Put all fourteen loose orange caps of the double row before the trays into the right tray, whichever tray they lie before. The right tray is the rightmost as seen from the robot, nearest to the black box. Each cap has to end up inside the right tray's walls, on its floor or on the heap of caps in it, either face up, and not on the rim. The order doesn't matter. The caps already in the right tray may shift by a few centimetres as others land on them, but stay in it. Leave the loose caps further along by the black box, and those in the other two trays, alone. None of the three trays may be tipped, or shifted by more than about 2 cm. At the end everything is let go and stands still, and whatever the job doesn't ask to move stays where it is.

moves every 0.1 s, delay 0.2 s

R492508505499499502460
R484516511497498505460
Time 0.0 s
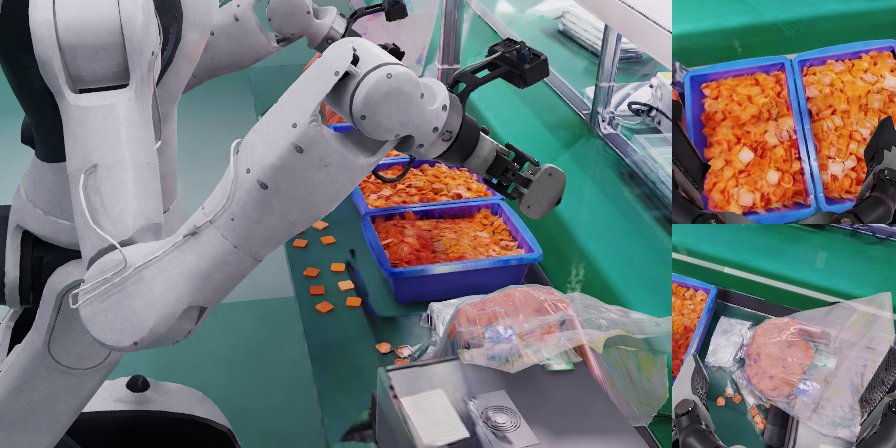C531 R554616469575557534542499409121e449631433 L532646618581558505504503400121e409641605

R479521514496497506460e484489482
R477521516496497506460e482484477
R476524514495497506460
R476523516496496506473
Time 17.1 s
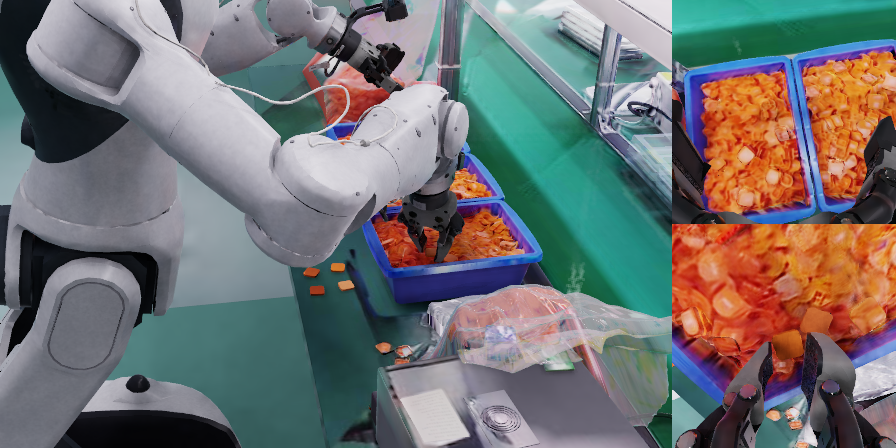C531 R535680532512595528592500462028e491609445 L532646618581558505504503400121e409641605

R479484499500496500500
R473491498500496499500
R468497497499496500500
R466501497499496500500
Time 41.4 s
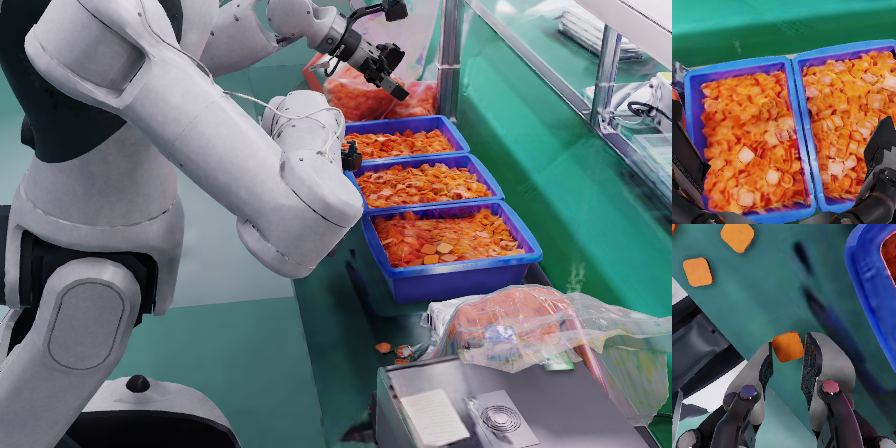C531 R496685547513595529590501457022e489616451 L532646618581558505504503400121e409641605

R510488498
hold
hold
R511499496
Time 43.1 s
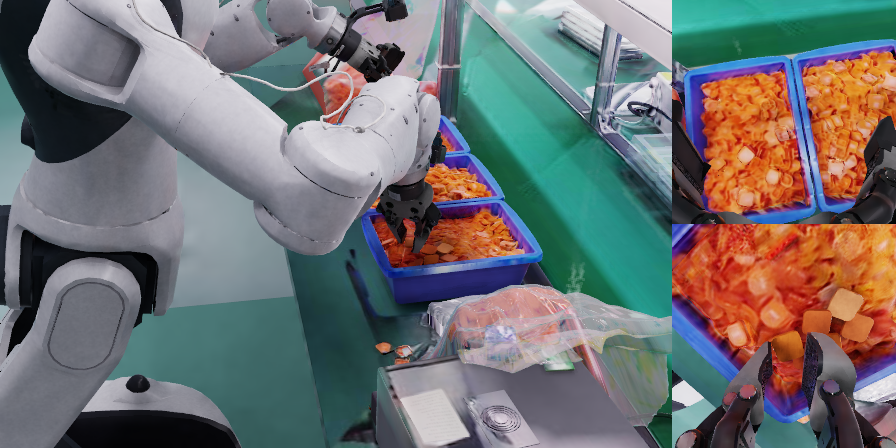C531 R528679537514595528590500456028e493606446 L532646618581558505504503400121e409641605

R503462483504510496500
R504458471504510496500
R506459460504511496500
R506462456504511496500
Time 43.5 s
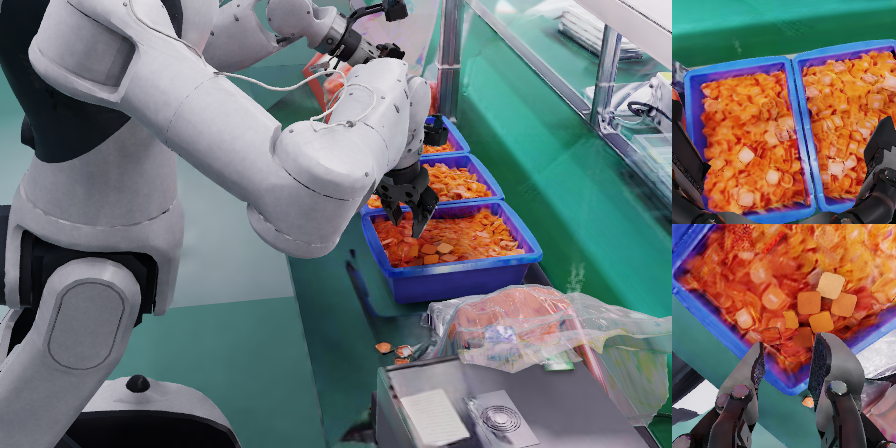C531 R527669533520593530584499447035e491603440 L532646618581558505504503400121e409641605

R506464454504511496500
R507464454504511495500
R507464454503511495500
R506464454503511496500
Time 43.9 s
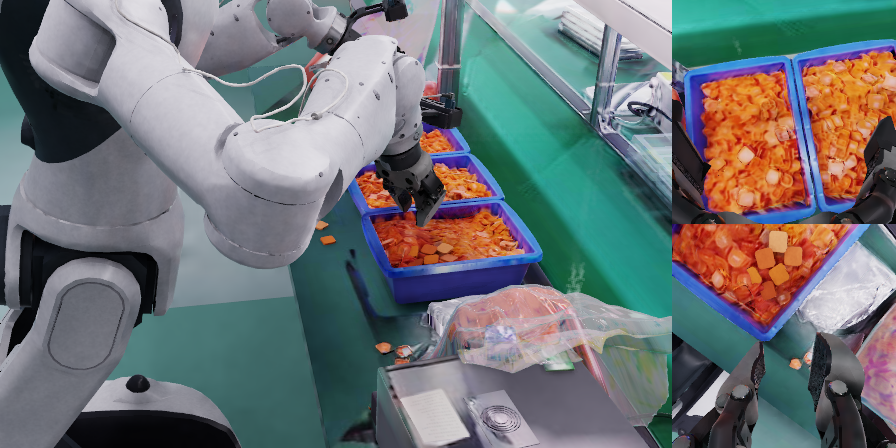C531 R529654517529590532576499435035e481595424 L532646618581558505504503400121e409641605

R506463454504511495500
R507464453503511495500
R506464453503511495500
R507464454503511495500
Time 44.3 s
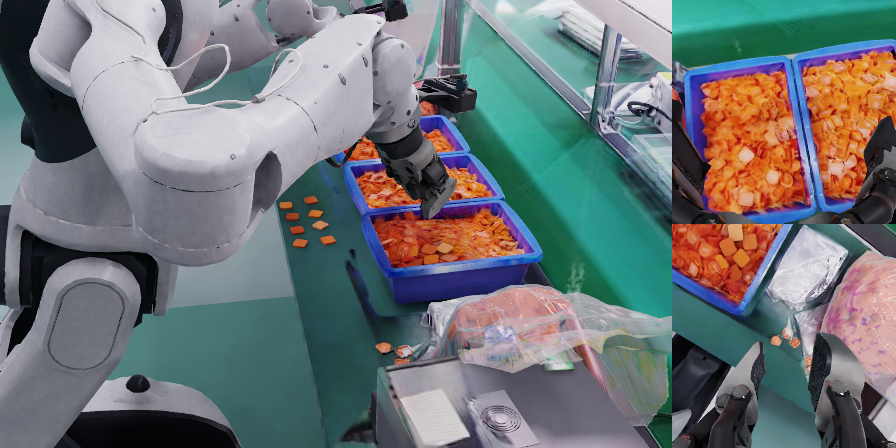C531 R530640499538587532565499424035e466586412 L532646618581558505504503400121e409641605

R505471462503512495500
R505477471503512495500
R501488484502506498500
R501494494
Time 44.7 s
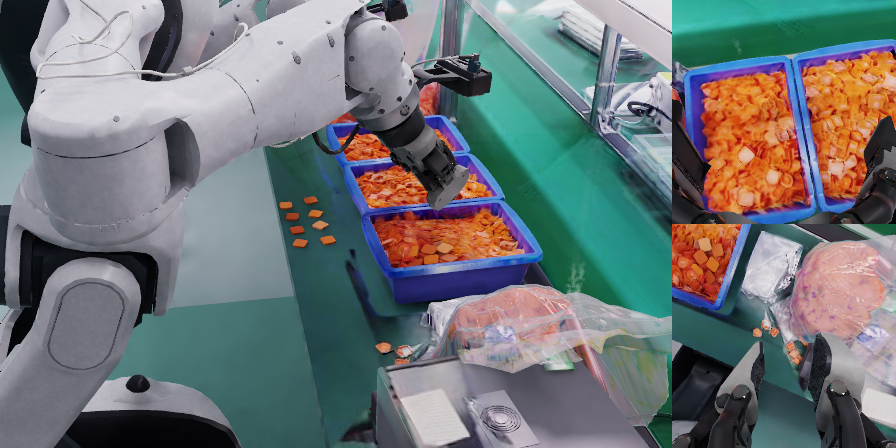C531 R532628484548583529552500415035e452577405 L532646618581558505504503400121e409641605

R501498499
R501498500
hold
hold
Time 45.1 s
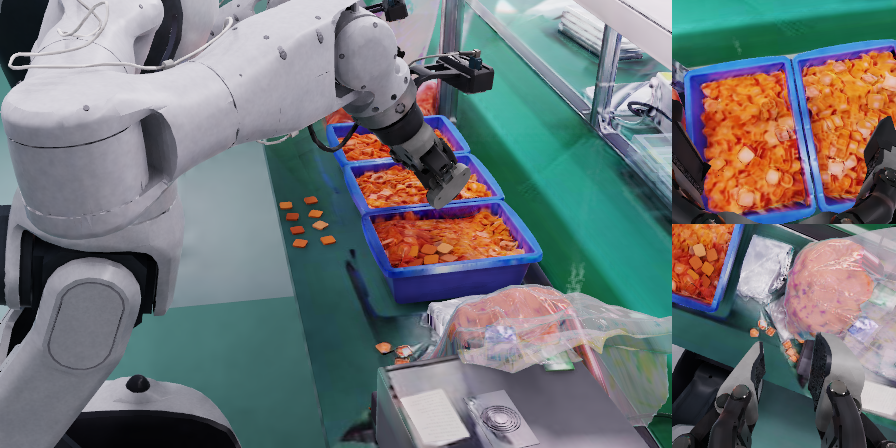C531 R532626481549582529550501413035e448576405 L532646618581558505504503400121e409641605

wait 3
L490505497502505503460
L480511494503511506460
L474515495504512508460
L472515495504512508460
L472515493504512508460
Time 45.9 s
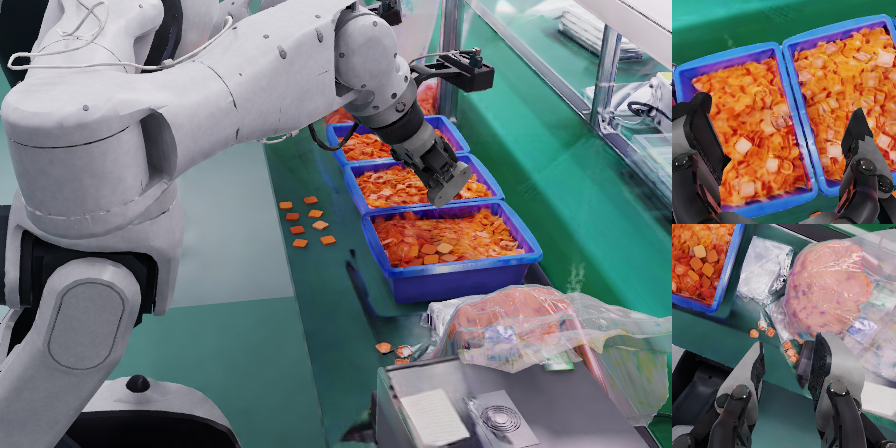C531 R532625481550582529550500413035e448576405 L527648616578563498493505400083e405640608

L472516495504512508474
L472515494504512508490
L472515494505512508500
L472515493504513508500e483486523
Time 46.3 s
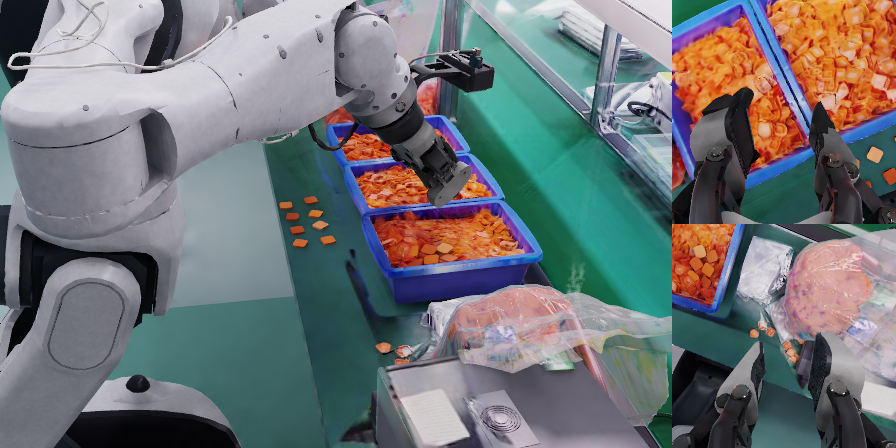C531 R532625481550582529550500413035e448576405 L516655612569571488474509404038e398637614

L472515493504512508500e484484525
L472516494505512508500
L472516491504513508500
L472517492504513508500
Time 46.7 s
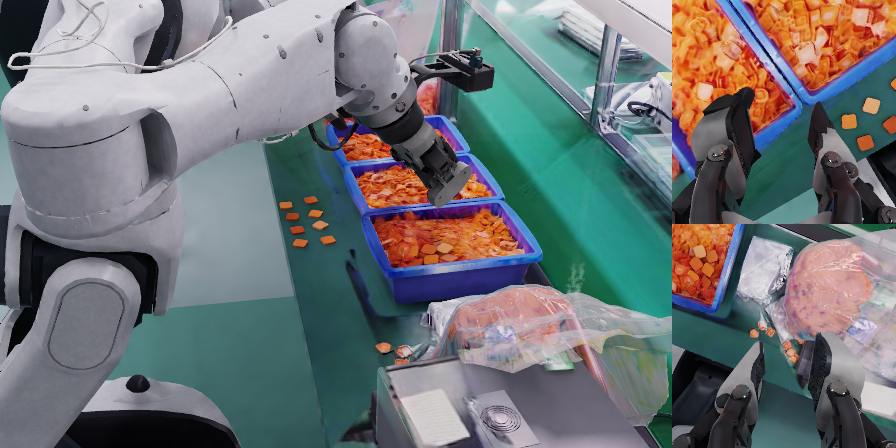C531 R532625481550582529550500413035e448576405 L504661609558579481456511411037e392632623

L473518492504513508500e491482525
L473519492504513508500e494480528
L474521493504513508500
L476523492503513509500
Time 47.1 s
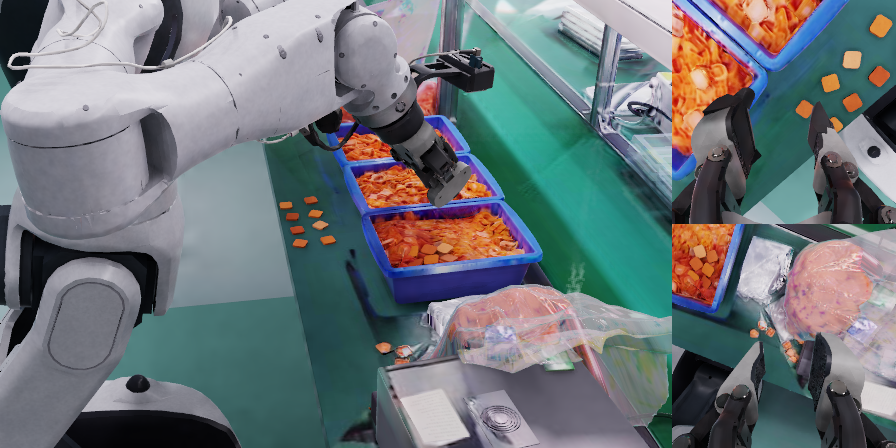C531 R532625481550582529550500413035e448576405 L494667606545586476439510421037e388626630

L478524492504513509500
L481526494504513508500e509488521
L483527494504513508500e513487523
L490517498503508505500
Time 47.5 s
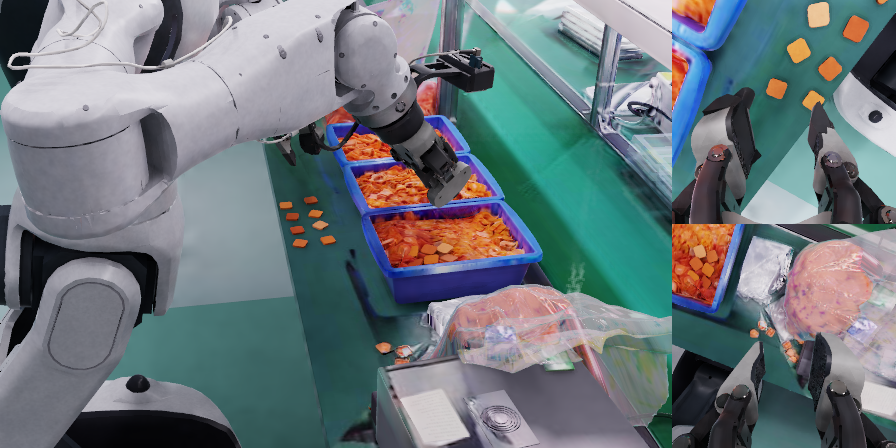C531 R532625481550582529550500413035e448576405 L484677603529592474424506435037e389622636

L493514497502507504500
L492517498502508504500
L492518498502507505500e514493514
L496511499501504503500e513490516
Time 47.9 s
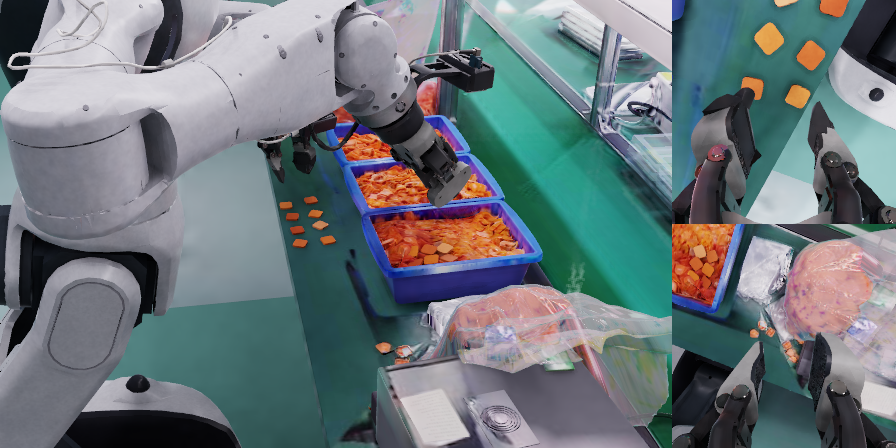C531 R532625481550582529550500413035e448576405 L480684601519595474416502446037e393619642

L497509500
L497510499
L497510499
L497508498e501497503
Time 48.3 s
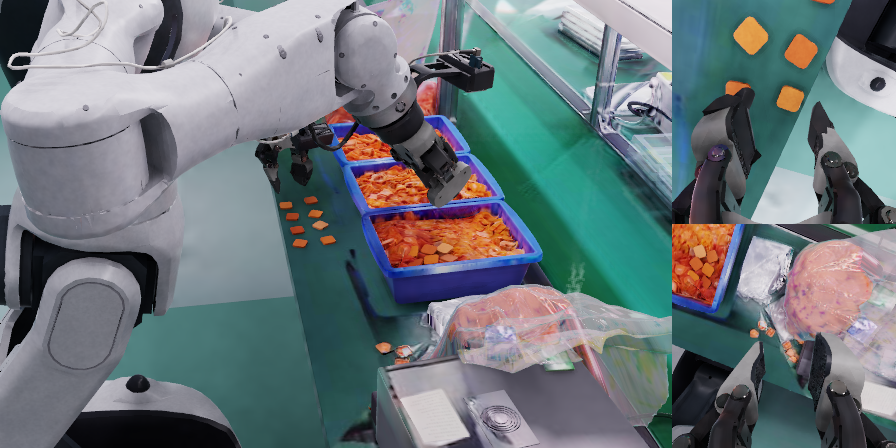C531 R532625481550582529550500413035e448576405 L478689601514596475413500450037e396618645

L497507498e501496504
L497507500
L498507500
L498507500
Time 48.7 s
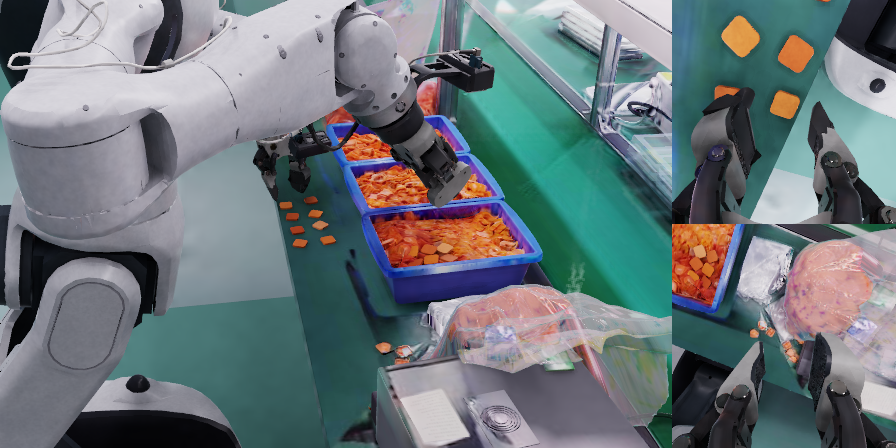C531 R532625481550582529550500413035e448576405 L477692600514596475413500450037e396617645

L498504499
L498502499
hold
hold
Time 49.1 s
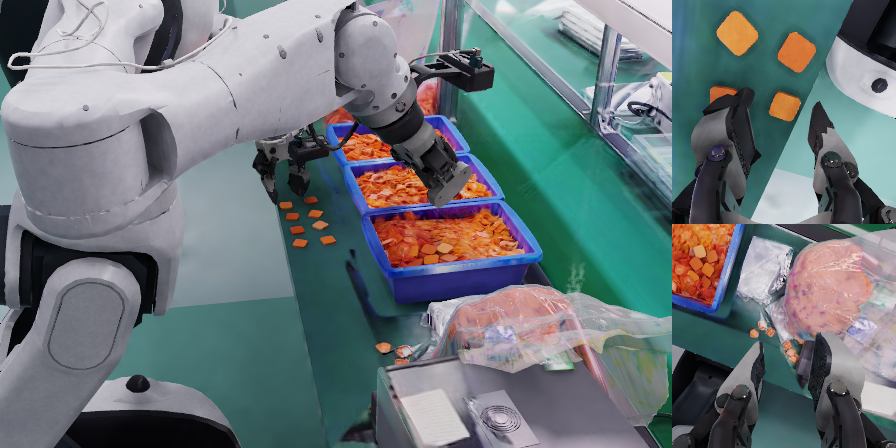C531 R532625481550582529550500413035e448576405 L477694601514596475413500450037e396617645

L499502499
L500505500
L500506500
L500506500
L501504500
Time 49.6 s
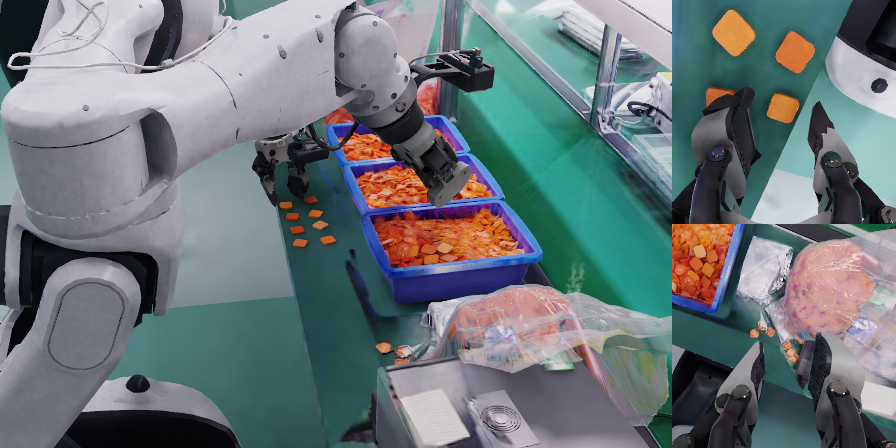C531 R532625481550582529550500413035e448576405 L476696601514596475413500450037e396618645

L501503500
L501502500e504497505
L501502499e504496505
L500502501
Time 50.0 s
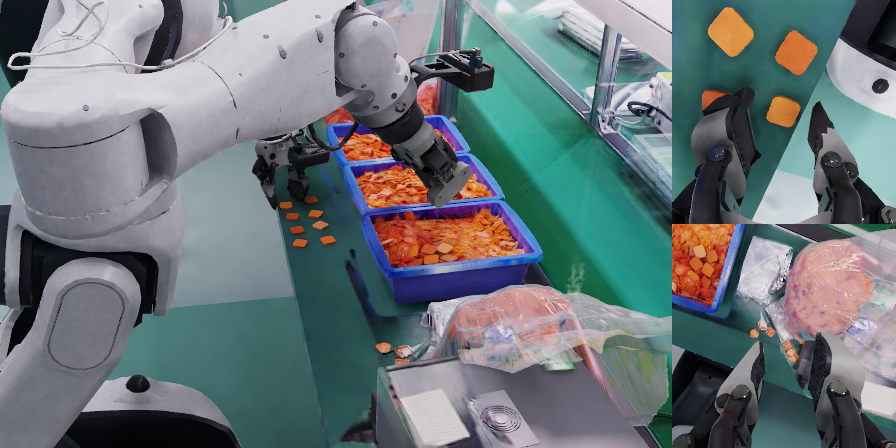C531 R532625481550582529550500413035e448576405 L476697600514596475413499450037e396618645

L500503501
L499504502
L500500500
L500500500500500500500
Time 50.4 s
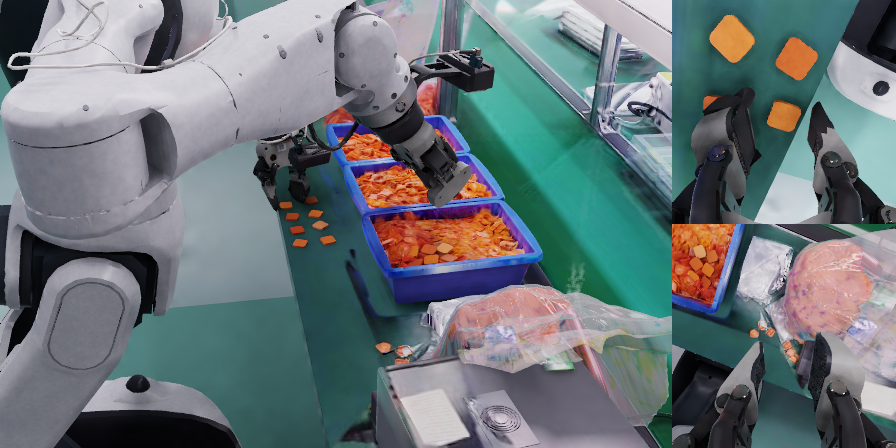C531 R532625481550582529550500413035e448576405 L477697600514596474413500450037e397617646

hold
hold
hold
hold
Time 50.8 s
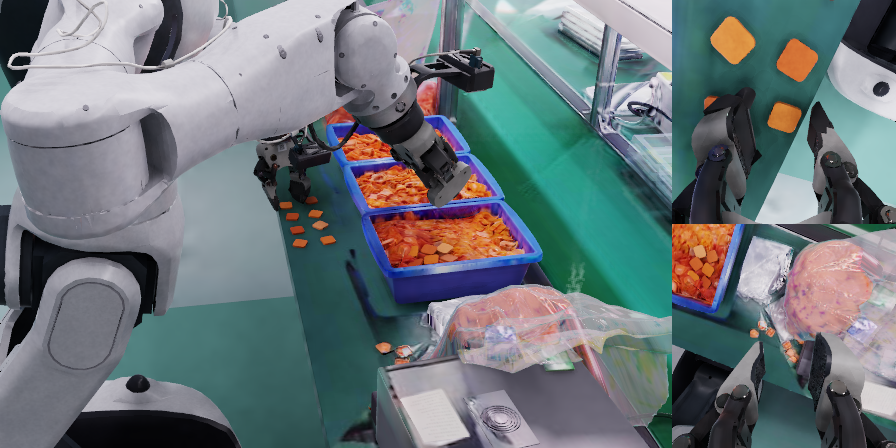C531 R532625481550582529550500413035e448576405 L477697600515595474413500450037e397617646

L499500502
L498500503
L498501503500500500463
L499501502500500500463
L498501501500500500476
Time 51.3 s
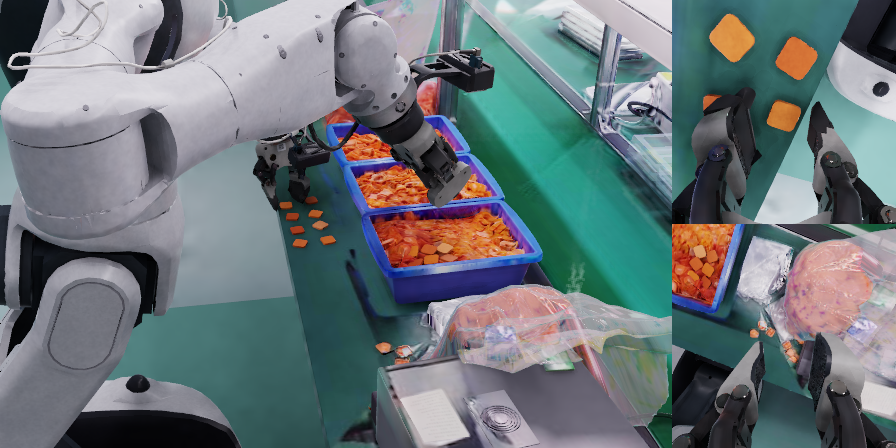C531 R532625481550582529550500413035e448576405 L477697600515595474413500450030e397617646

L499501501500500500479
L499494501501500501479
L499488501501500501479
L512473493e509497506
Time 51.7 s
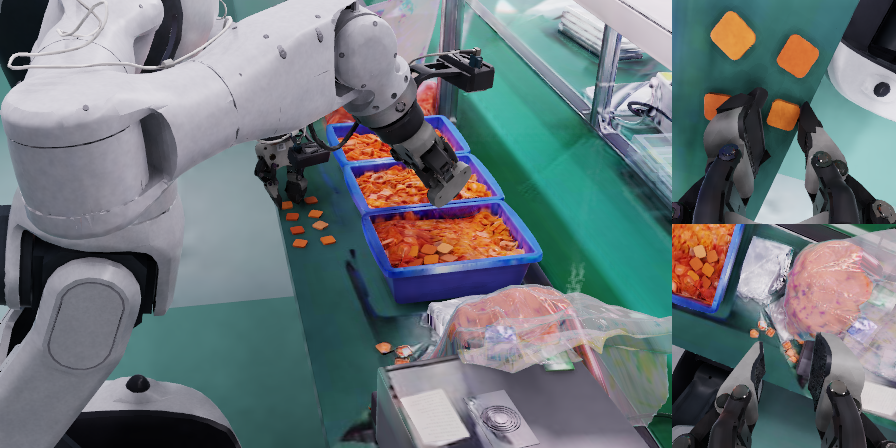C531 R532625481550582529550500413035e448576405 L476697601514596474413500450021e397617646

L522463487e518502505
L535461478499501497490
L541464472499501497490
L545464468
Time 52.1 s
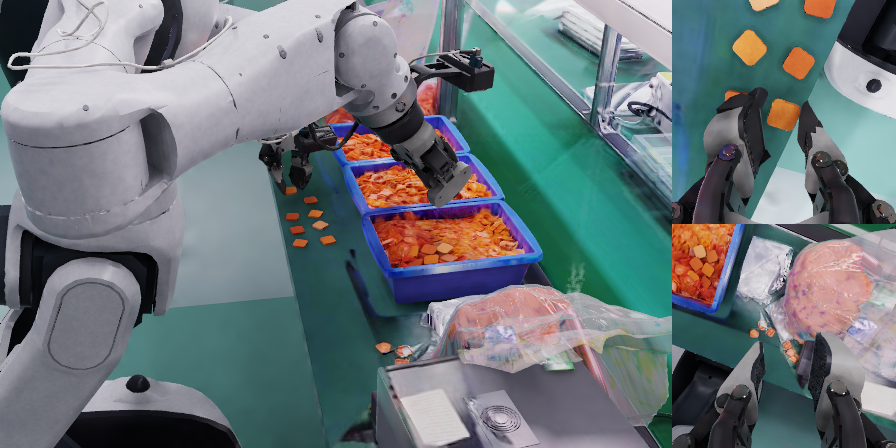C531 R532625481550582529550500413035e448576405 L480687598513596475413499450021e403617647

L546464468e558508495
L530478481e538498502
L512491496
hold
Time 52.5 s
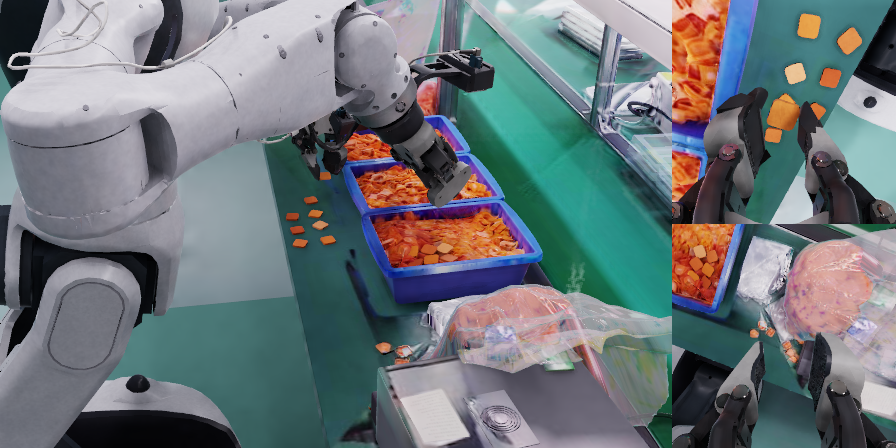C531 R532625481550582529550500413035e448576405 L496674586514595474413499450021e419623644

hold
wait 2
L503500486
L506500473
L507500464e524505490
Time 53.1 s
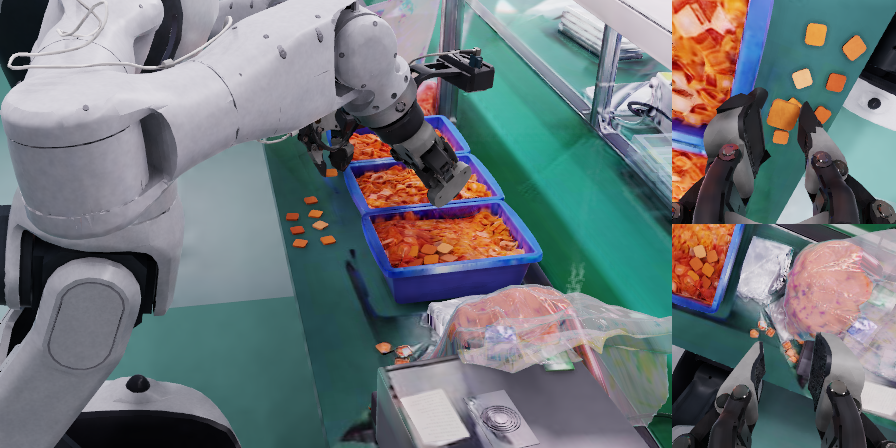C531 R532625481550582529550500413035e448576405 L498673585515596475413500450021e423623644

L507500464e527500493
L509500466
L510499465
L515499467e530500486
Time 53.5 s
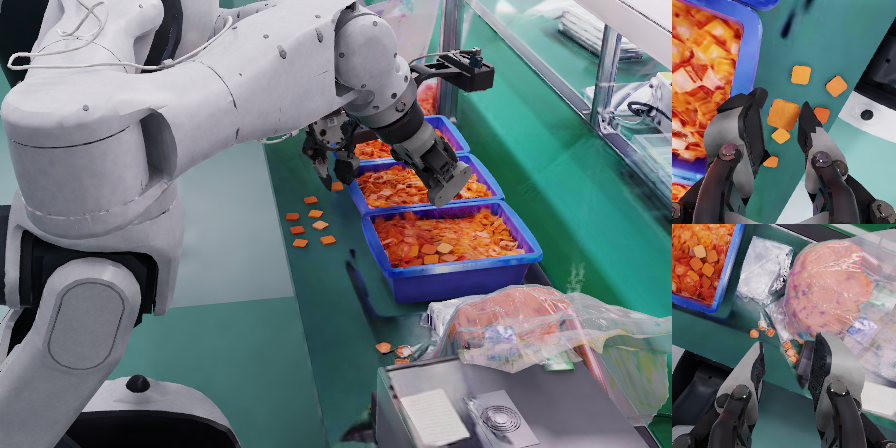C531 R532625481550582529550500413035e448576405 L500674572515596475413500450021e431625639

L519500470e534495489
L527499478
L530499481
L533499488e532488490
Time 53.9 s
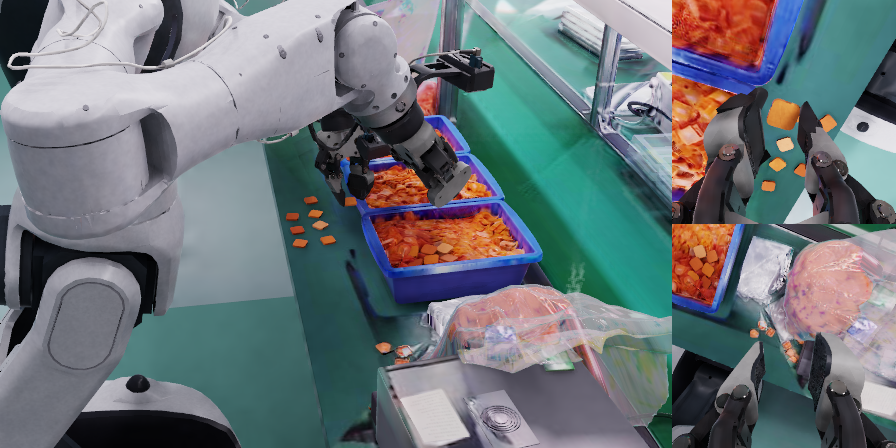C531 R532625481550582529550500413035e448576405 L506674560515596474413500450021e443625633

L534500493e532483495
L537499499
L536499498
L536499497e527483490
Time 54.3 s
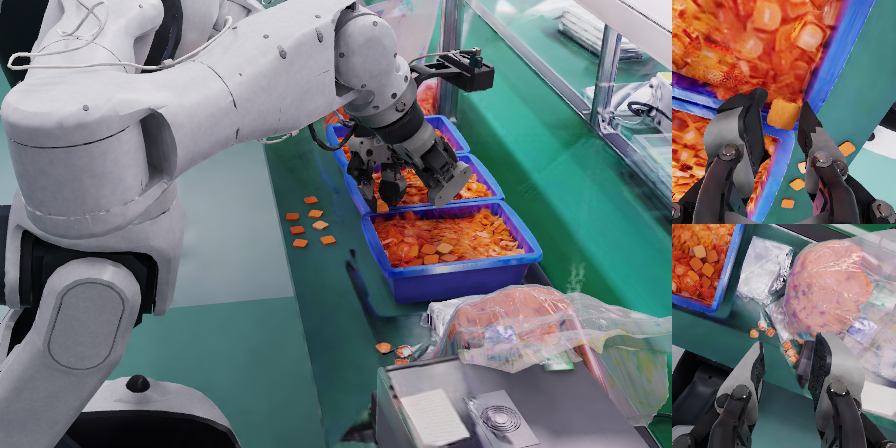C531 R532625481550582529550500413035e448576405 L519674556515595474413500450021e455622628

L536499497e528480491
L536502500
L535505499
L529510498
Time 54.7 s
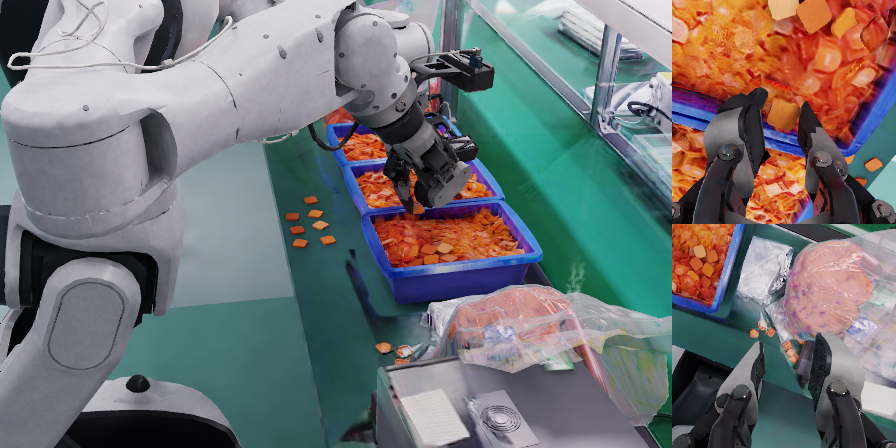C531 R532625481550582529550500413035e448576405 L534675555515595474413500450021e465616623

L525513498
L513509499500500501516e511491491
L504502499500500501516e506492499
L495490504501500499514
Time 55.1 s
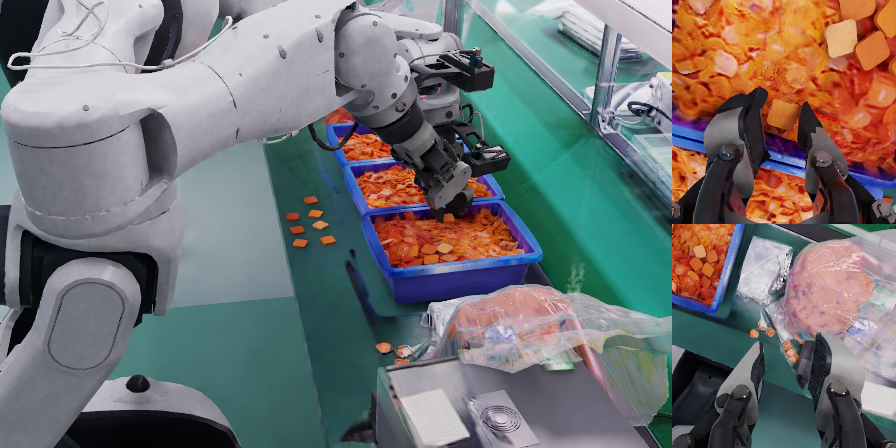C531 R532625481550582529550500413035e448576405 L544679554515595474413500451021e470613617

L488482510
L480486514
L475494517
L471500519e482496532
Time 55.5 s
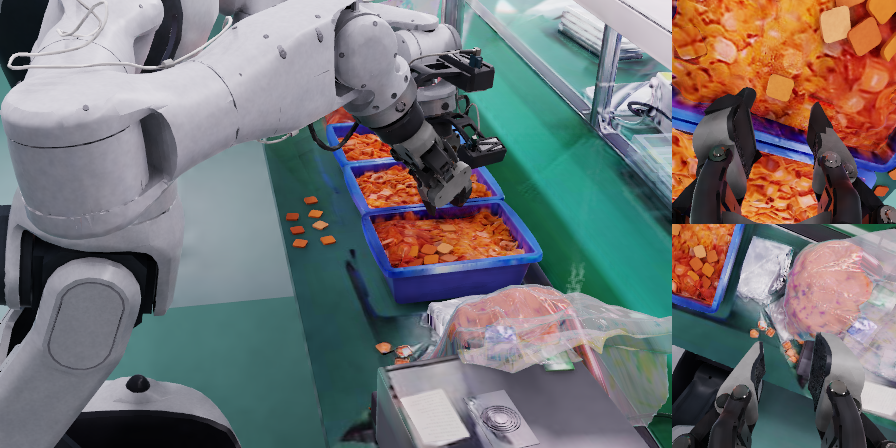C531 R532625481550582529550500413035e448576405 L542675557515596475413501450036e470611621

L471500519e483493532
L472500520
L471501519
L470502518
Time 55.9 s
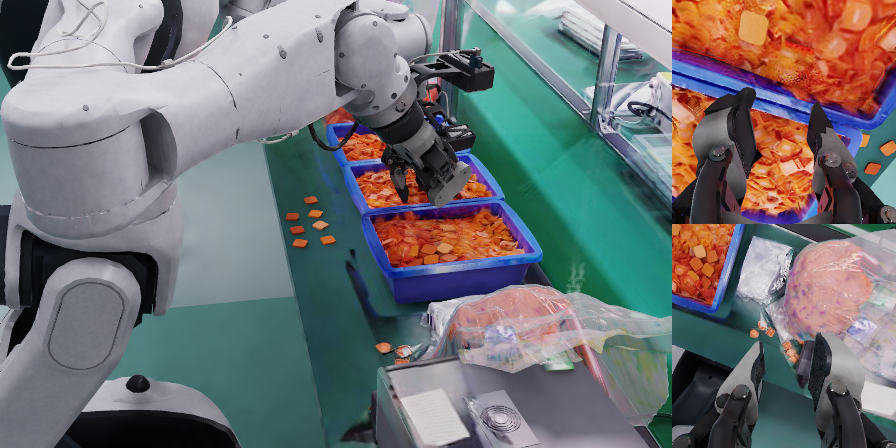C531 R532625481550582529550500413035e448576405 L531674565515596475413501450036e462610634

L471501518
L472499518e479489525
L472500519e479486524
L472500521
